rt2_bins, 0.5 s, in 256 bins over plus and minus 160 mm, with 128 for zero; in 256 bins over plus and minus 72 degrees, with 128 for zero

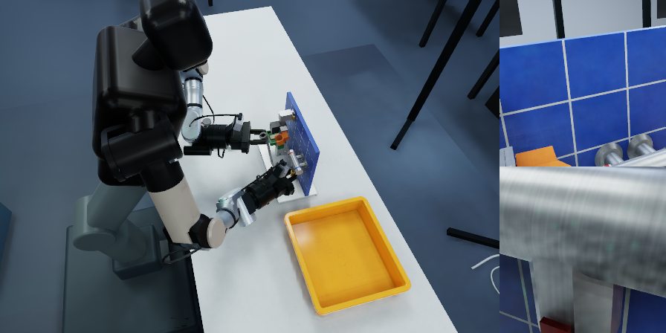R 419 -79 82, 89 42 -17, 42 -91 0, 17. L 333 15 217, 94 -33 10, -32 -94 -12, 27. Camera 92 -727 1114, 15 57 -81, 97 -26 0

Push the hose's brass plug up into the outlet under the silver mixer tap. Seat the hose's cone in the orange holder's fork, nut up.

0 128 128 131 128 128 128 255 128 128 128 128 128 128 255
